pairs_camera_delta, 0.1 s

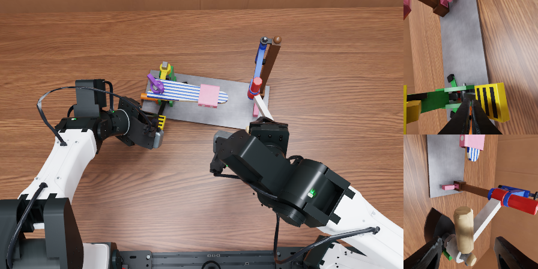R 119 -3 681, 4 -48 88, 2 -88 -48, 52. L -121 -42 856, 64 -15 76, -24 89 38, 0. Camera 912, 0 -33 -95

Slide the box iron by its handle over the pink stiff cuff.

R: position x=-1 y=+0 z=+11 rotation rx=-1.5 ry=-0.1 rz=-1.1 grip=-1 | L: position x=-2 y=-3 z=+3 rotation rx=-0.3 ry=-0.6 rz=-1.2
